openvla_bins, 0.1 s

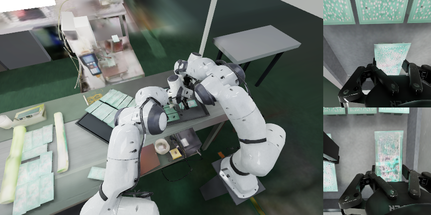R 180 -150 1274, -18 62 76, -26 -77 58, 68. L 195 -17 1178, 36 47 80, -26 -78 57, 64. Camera 956, 0 -59 -81

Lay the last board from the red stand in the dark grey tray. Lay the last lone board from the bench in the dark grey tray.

127 122 119 128 128 128 222 128 121 118 128 128 128 210
